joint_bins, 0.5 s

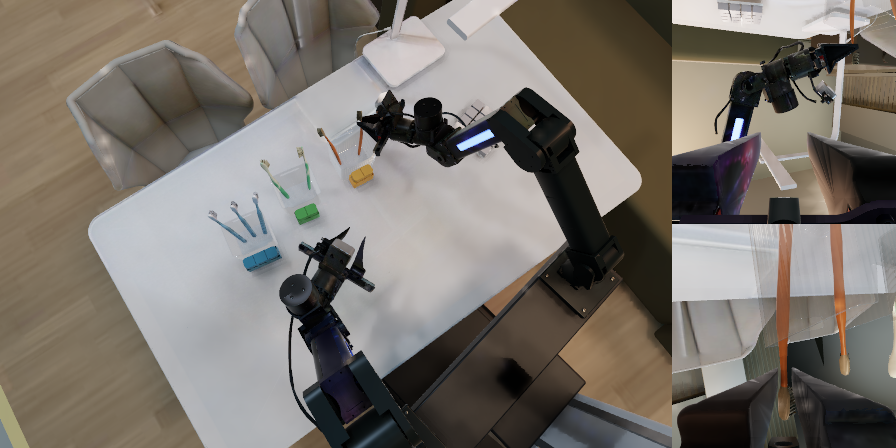R joints -1 147 75 54 -24 1, 581 -184 141, 85 41 -34, -36 91 19, 10. L joints -10 116 40 49 62 24, 362 50 259, 28 -94 -21, 96 29 -2, 35. Camera 285 172 1032, 16 -14 -98, -67 -74 0

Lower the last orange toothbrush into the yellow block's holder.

126 123 118 132 126 127 77 128 128 128 128 128 128 108
